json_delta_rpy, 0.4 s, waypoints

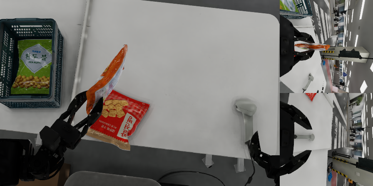R 347 -438 189, 85 3 -53, 4 -100 0, 94. L 386 117 289, 86 -46 -23, -47 -88 0, 33. Camera 154 -35 1293, 25 2 -97, 8 -100 0

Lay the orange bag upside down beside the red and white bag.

{"right": {"position": {"x": 0.0, "y": 0.0, "z": -0.2}}, "left": {"position": {"x": -27.5, "y": -87.0, "z": -29.0}, "rotation": {"roll": -24.4, "pitch": 16.0, "yaw": -3.8}, "grip": 0.00}}
